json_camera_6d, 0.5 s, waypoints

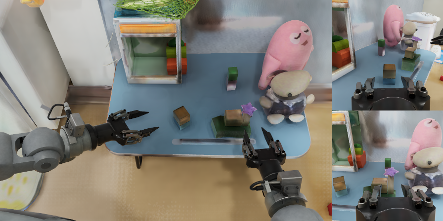R 230 54 853, -6 -60 80, 100 -10 0, 45. L -45 29 919, 82 -21 53, 51 68 -53, 60. Camera 870, -6 -55 -84
{"right": {"position": [0.230, 0.054, 0.853], "rotation": [-0.080, -0.796, -0.600, 0.995, -0.099, -0.001], "gripper": 0.045}, "left": {"position": [-0.045, 0.029, 0.919], "rotation": [0.245, -0.703, -0.668, 0.512, 0.679, -0.527], "gripper": 0.060}}

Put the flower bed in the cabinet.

{"right": {"position": [0.230, 0.054, 0.853], "rotation": [-0.080, -0.796, -0.600, 0.995, -0.098, -0.003], "gripper": 0.043}, "left": {"position": [-0.018, 0.028, 0.935], "rotation": [0.274, -0.669, -0.691, 0.481, 0.717, -0.504], "gripper": 0.060}}
